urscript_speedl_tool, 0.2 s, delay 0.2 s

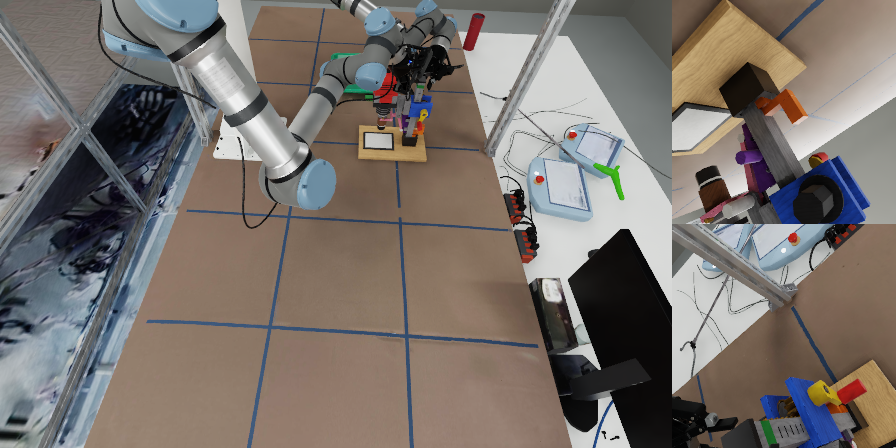R 270 692 1041, 50 81 30, -42 53 -74, 41. L 352 797 1195, -36 33 -87, 72 -50 -48, 42. Camera 1005, 1 82 57, 100 -1 0

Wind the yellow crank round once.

speedl(in_tool([0.058, 0.112, 0.064, 0.47, -0.45, 1.03]), a=5) # right
rq_move(144) # right
speedl(in_tool([-0.056, 0.052, -0.028, 1.20, 0.49, 0.45]), a=5) # left
rq_move(107) # left
